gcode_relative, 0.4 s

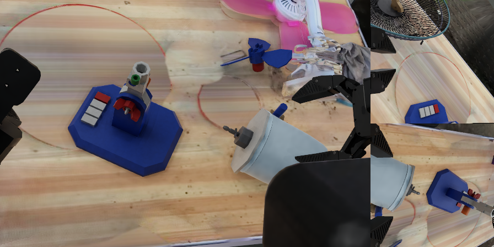R 385 -204 140, 27 55 -79, 96 -12 24, 97. L 429 268 176, 71 -3 -70, -46 -78 -43, 27. Camera 4 201 850, 48 -26 -84, -16 -96 21

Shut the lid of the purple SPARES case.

T1 G91 G1 X-30.8 Y-59.7 Z-53.4 A-4.7 B15.3 C-18.3 S107.4
T2 G91 G1 X3.7 Y53.7 Z-2.0 A-15.9 B17.1 C12.5 S20.1
